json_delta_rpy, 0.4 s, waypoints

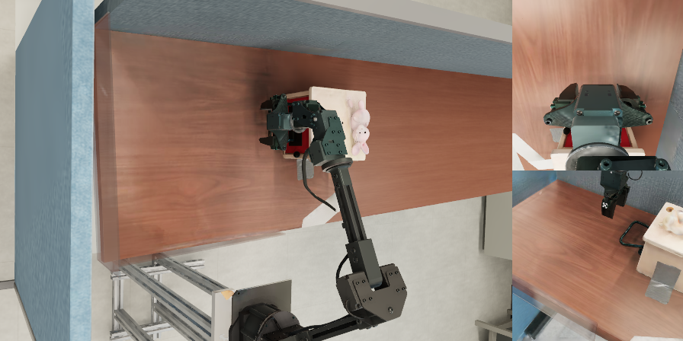R 408 19 88, 1 0 -100, 100 2 1, 52. Camera 356 493 762, -5 -55 -83, 1 -83 55

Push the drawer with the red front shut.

{"arm": {"position": {"x": -1.4, "y": 6.8, "z": -0.8}, "rotation": {"roll": -0.1, "pitch": -0.5, "yaw": 0.3}, "grip": 1.00}}
